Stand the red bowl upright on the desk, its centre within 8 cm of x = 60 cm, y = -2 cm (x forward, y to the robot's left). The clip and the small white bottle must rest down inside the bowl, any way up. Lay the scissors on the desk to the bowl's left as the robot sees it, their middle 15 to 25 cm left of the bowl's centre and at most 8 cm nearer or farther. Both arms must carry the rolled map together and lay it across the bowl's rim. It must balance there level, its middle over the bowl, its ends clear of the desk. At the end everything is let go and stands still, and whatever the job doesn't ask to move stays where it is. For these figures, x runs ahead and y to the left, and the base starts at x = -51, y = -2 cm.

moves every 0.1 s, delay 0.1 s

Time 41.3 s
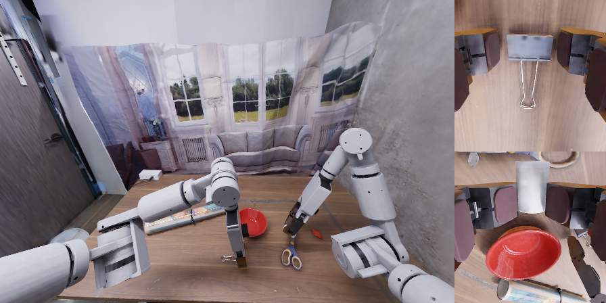C528 R563654360467594495451479415023e608614315 L513673342517598501500501400074e423596318 E500528

L500505500e505509494
L501502498499501500473
L500500499499501500473
hold
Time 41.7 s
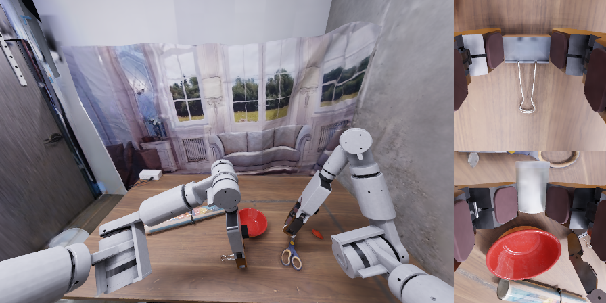C528 R563654360467594495451479415023e608614315 L513675342517599500500501400046e424599316 E500528

L500500500500500500509
hold
hold
L500500500500500500506
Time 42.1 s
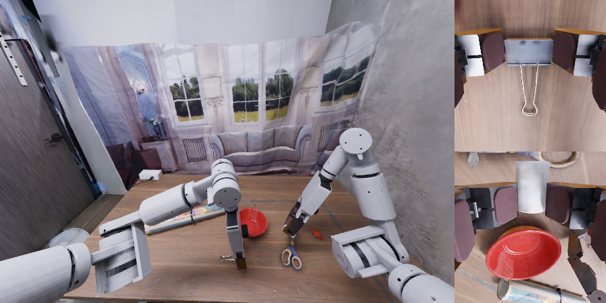C528 R563654360467594495451479415023e608614315 L513674343517598501499501400046e424598316 E500528

hold
hold
hold
hold
